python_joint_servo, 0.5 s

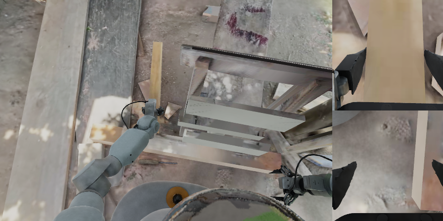R joints -102 -26 4 106 29 20 -16, 199 -386 267, 0 41 -91, 100 -1 0, 92. L joints 36 -75 16 -51 -54 15 -26, 595 169 55, 63 3 -77, 4 -100 0, 71. Camera 125 52 1233, 36 3 -93, 9 -100 0
right.servo_j([-1.785, -0.448, 0.063, 1.848, 0.503, 0.348, -0.282])
right.gripper.move(0.092)
left.servo_j([0.622, -1.308, 0.285, -0.890, -0.936, 0.257, -0.448])
left.gripper.move(0.071)

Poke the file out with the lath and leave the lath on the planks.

left.servo_j([0.594, -1.297, 0.294, -0.905, -0.860, 0.091, -0.439])
left.gripper.move(0.030)
